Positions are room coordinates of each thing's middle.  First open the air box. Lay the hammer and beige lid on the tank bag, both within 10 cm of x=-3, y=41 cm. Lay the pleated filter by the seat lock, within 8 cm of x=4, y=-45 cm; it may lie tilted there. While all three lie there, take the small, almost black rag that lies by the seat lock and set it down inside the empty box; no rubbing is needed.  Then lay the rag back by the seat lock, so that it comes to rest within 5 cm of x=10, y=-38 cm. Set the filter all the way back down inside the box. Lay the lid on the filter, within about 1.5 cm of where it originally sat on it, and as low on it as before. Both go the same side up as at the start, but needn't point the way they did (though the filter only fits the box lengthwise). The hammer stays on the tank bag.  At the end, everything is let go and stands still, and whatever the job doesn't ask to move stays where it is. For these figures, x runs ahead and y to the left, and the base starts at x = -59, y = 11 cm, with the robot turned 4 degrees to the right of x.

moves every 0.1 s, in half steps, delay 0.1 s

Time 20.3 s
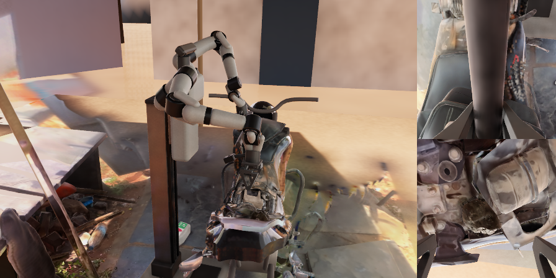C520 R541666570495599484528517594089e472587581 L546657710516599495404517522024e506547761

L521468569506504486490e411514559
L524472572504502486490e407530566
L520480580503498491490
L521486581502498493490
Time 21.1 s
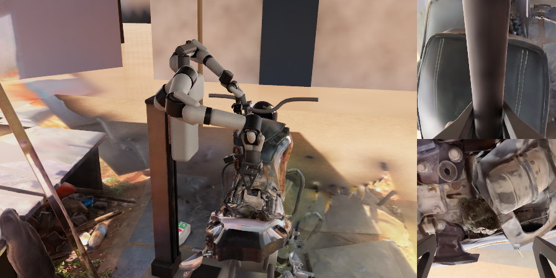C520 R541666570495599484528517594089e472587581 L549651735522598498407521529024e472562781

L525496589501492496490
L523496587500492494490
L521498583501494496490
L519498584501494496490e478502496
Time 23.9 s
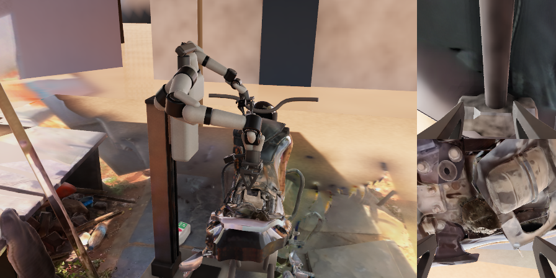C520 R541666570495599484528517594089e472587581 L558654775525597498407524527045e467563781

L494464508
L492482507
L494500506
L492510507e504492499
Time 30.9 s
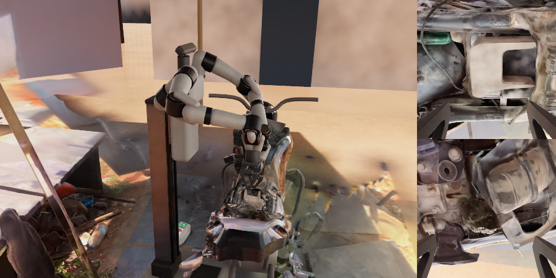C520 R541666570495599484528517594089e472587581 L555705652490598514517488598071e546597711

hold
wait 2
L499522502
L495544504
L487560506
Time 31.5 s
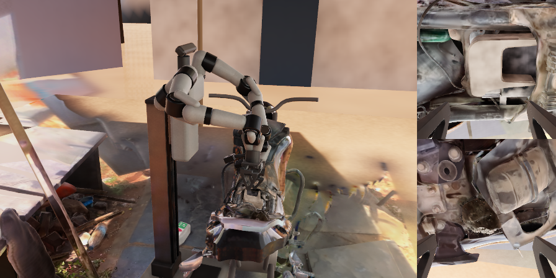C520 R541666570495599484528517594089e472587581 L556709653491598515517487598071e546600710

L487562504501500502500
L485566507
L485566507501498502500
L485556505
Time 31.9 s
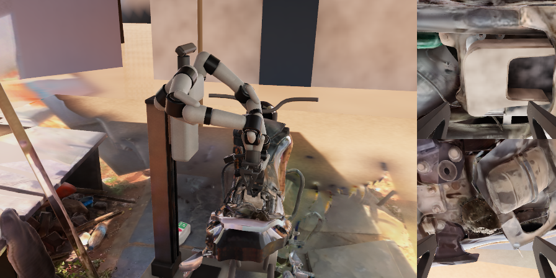C520 R541666570495599484528517594089e472587581 L555721654490598515516486598071e544608707

L487546504
L492534500
L492530500
L494518500
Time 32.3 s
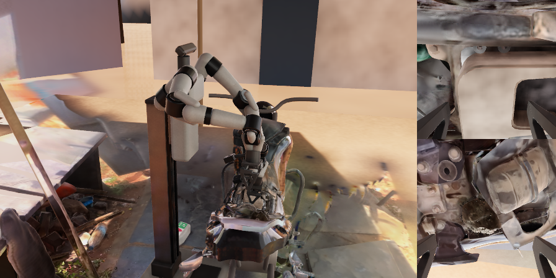C520 R541666570495599484528517594089e472587581 L554728655490598516516486598071e542613705

L496506499
L499500496499500498462
L499500498499500498462
L499500496498500499477
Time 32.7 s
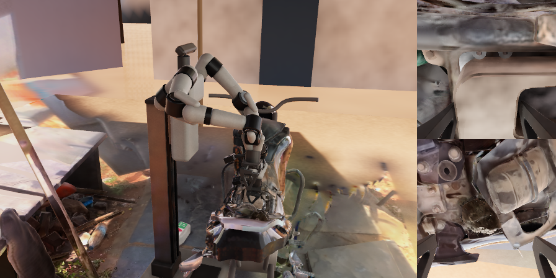C520 R541666570495599484528517594089e472587581 L553730655490598516516486598048e542615705

L499500496498500501487
L497500497498500501487
L499500498500500500487
L501490496494500502490
L501480491490500501490
L501472475484498503490
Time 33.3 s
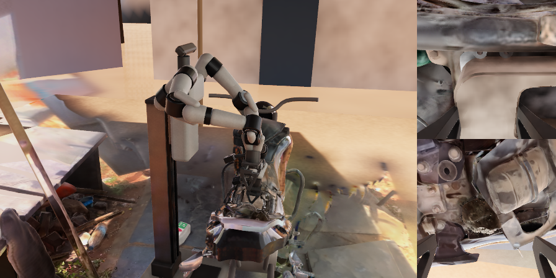C520 R541666570495599484528517594089e472587581 L552728654489599512517490598048e542614706

L508468464484496501490
L507468454485496500490
L505468446488496502490
L503480463494498500490
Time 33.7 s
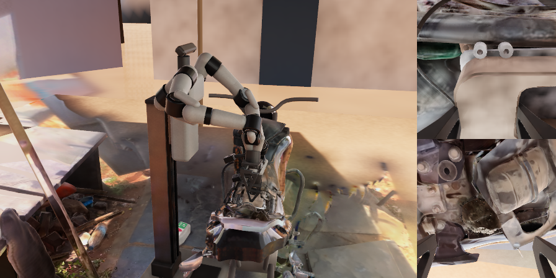C520 R541666570495599484528517594089e472587581 L552723647488599503515499599048e543611707

L502468464
L505454463498498501490
L510440465
L511438474e506456492
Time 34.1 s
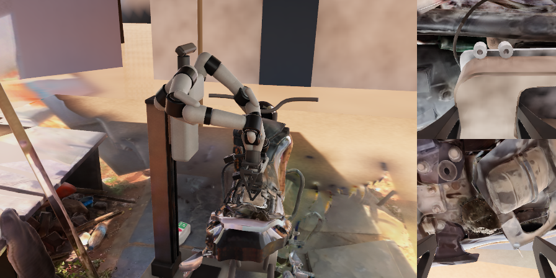C520 R541666570495599484528517594089e472587581 L552716640487599500515502599048e544608705

L510464491e505470494
L513488502
L505500503
L501502504
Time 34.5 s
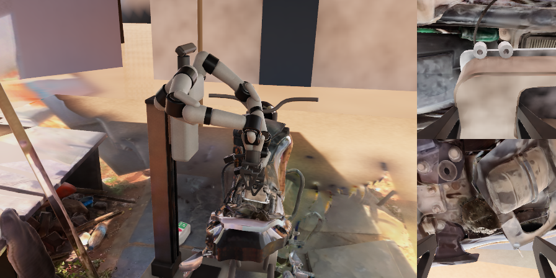C520 R541666570495599484528517594089e472587581 L553710638487599499515503599048e544603704

L501502504
L501502504
hold
hold
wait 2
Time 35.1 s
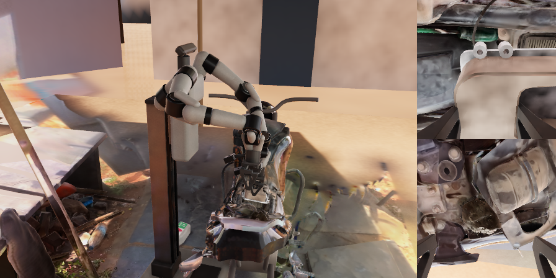C520 R541666570495599484528517594089e472588581 L553710638487599500514502599048e544603704

R506512519501500502460 L503476503
R510526541504500501460 L506452505
R516536558506498500460 L513440521503502497490
R517536562507498502460 L522442539505502494490
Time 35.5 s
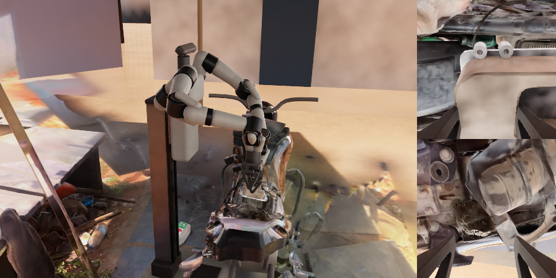C520 R542669575495599484528517595039e473589581 L552704639487599501516501599048e546598707

R514540565509498503473 L518446551
R515540562509498501490 L516450554504500499490
R514540559507498502500 L518448551506500498490
R513540563507498502500 L515444550
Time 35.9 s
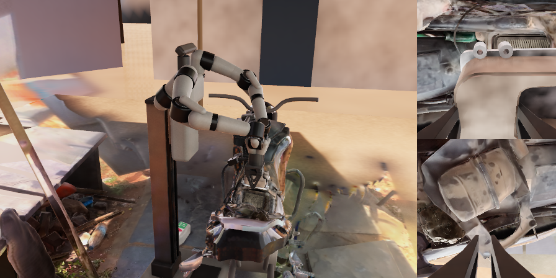C520 R545676586494599489527513596011e477594582 L554694649488599504517498599048e547588715

R514540565509498501500 L509444550504502499490
R512538561509498501500 L511446551504502499490
R512538559507498502500 L513446550504502499490
R509538558507500502500 L511444549504502499490
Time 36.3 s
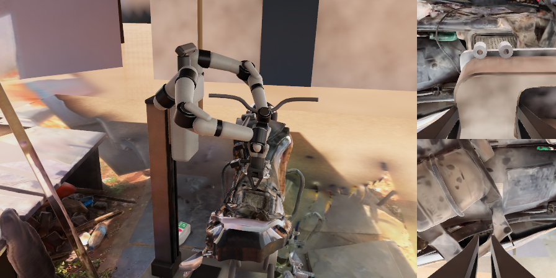C520 R549684598494600494525508596011e481599584 L555684659489599507518495598048e545577722

R511536557507500502500 L511444549504502499490
R510536553507498504500 L511444549504504499490
R511536555507498502500 L511446551506502498490e475446527
R510538551505500503500 L509446550506502498490e473446527
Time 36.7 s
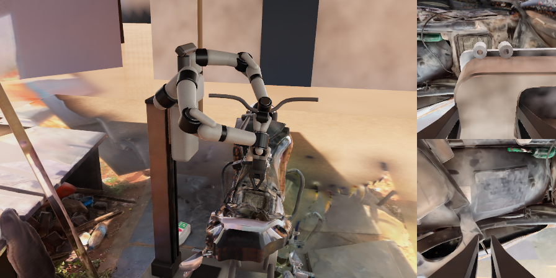C520 R552690609493600499524502597011e485605586 L557674669489599511520491598048e542568729

R507538550505500503500 L508442546
R508536548505498503500 L508442546501502498490
R510534545505498503500 L511444549503502497490
R510534545 L510446551504502499490
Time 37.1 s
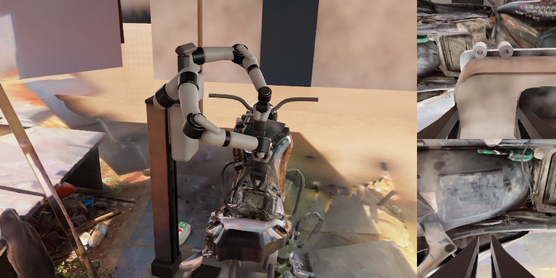C520 R553695618492600503523499597011e488611589 L557665677491599513522489597048e537560734

R510534545502500501500 L510448551504502499490
R507534544505498503500 L511452555
R507534542 L510458560502502499490
R509532543504500501500 L511462562
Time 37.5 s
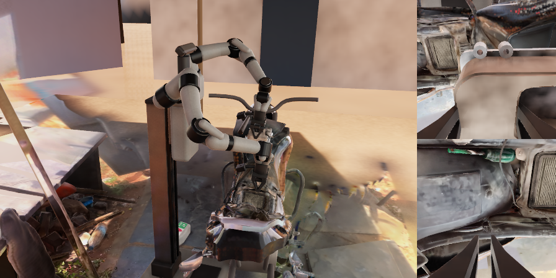C520 R556702627491599507523496597011e492617593 L559655689491598516523487596048e531553741

R509528543504500501500 L512468565502500499490
R508530539505500503500 L512472567
R510530539504498501500 L513478569502500499490
R510528541504498501500 L515484569
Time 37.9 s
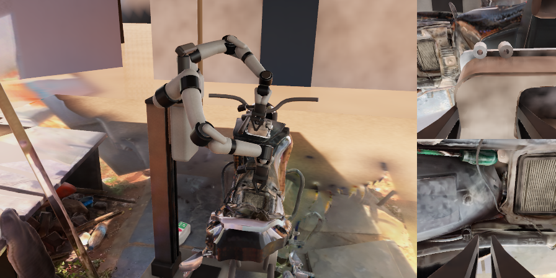C520 R557708635490599509522494597011e495622598 L561650703491598518524484596048e525551748

R508528539 L514488567
R508530533504500501500 L519490569
R505534530 L520490571
R502534529504500501500 L518492572
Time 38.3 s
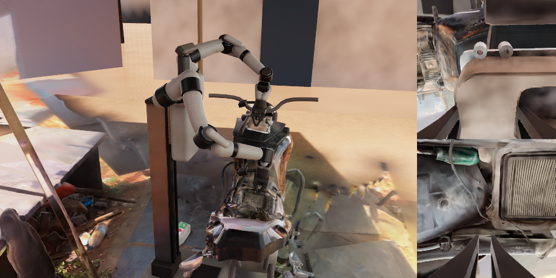C520 R559713641489599510522492597011e498627603 L563648716491598518525484596048e521551755

R501534529 L516494573
R501532525 L513496571
R500532521 L513496571
R500534519 L513498571
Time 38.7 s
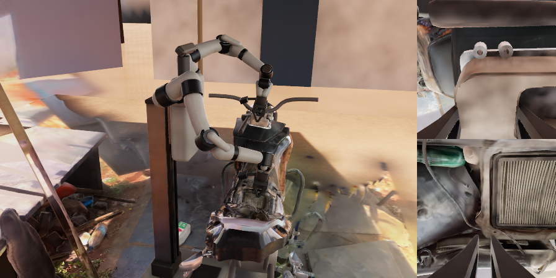C520 R559719645489599512521491597011e499631607 L565648729492598519525484596048e518552759

R499534517 L512518545
R497532518 L506540519
R499528517 L501542504
R498524513 L501530498
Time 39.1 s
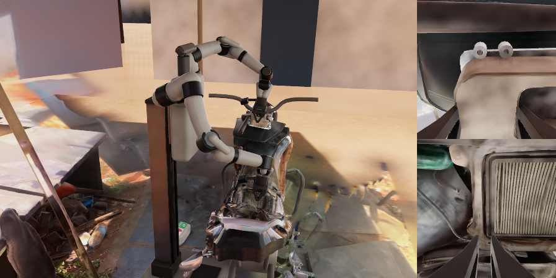C520 R559726648489599512521491597011e500635611 L566654738491598519524484596048e518554762

R499520511 L504512493498502499525
R499520509 L504500493498502499525
R499518509 L503488491498500499518
R497518509 L503480491
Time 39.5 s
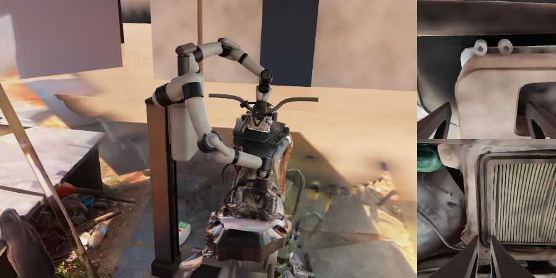C520 R559730650489599512521491597011e501636614 L567656738491598519524484596071e519555763

R497516505 L505462488
R497514505 L505450490
R497512503 L509440489
R497510505 L512438490
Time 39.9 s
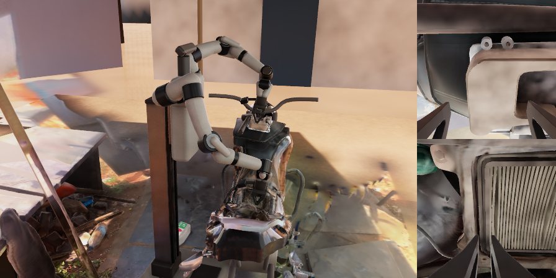C520 R559732650489599512521491597011e501637615 L567648736491598518524485596071e517553762

R499508502 L510458493
R501506502 L508466493
R499506502 L506466494
R499506502 L506464494
